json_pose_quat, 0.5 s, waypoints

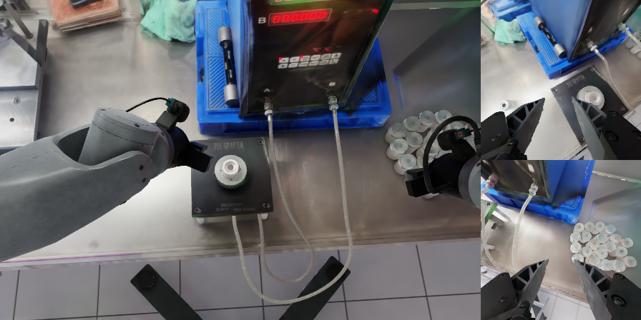R 417 -313 155, 43 14 -89, 30 -95 -1, 41. L 471 88 165, 42 -23 -88, -47 -88 1, 45. Camera 173 7 879, 35 -1 -94, -4 -100 0
{"right": {"position": [0.417, -0.313, 0.155], "rotation": [0.038, -0.961, -0.147, -0.229], "gripper": 0.041}, "left": {"position": [0.471, 0.088, 0.165], "rotation": [0.064, 0.941, -0.234, 0.237], "gripper": 0.045}}

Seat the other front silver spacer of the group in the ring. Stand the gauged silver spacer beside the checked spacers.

{"right": {"position": [0.419, -0.374, 0.135], "rotation": [0.030, -0.963, -0.116, -0.243], "gripper": 0.042}, "left": {"position": [0.455, 0.054, 0.165], "rotation": [0.063, 0.937, -0.249, 0.237], "gripper": 0.046}}
